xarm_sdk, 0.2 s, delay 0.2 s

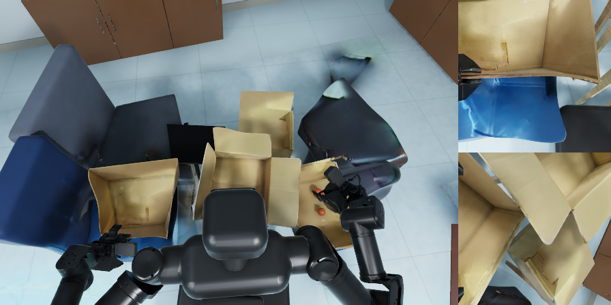R 334 -393 304, 63 33 -70, 62 -76 20, 104. L 183 451 198, 43 -22 -88, -89 9 -45, 5. Camera -115 10 1401, 49 -2 -87, -7 -100 -2
right.set_servo_cartesian([333.8, -392.8, 304.2, 163.9, -43.0, 50.7])
right.set_gripper_position(847)
left.set_servo_cartesian([182.5, 451.5, 197.7, -152.8, -8.9, -100.2])
left.set_gripper_position(39)

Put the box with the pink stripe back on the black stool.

right.set_servo_cartesian([336.9, -392.1, 309.8, 163.2, -43.5, 51.8])
right.set_gripper_position(850)
left.set_servo_cartesian([185.0, 450.5, 201.8, -152.7, -8.9, -100.1])
left.set_gripper_position(0)
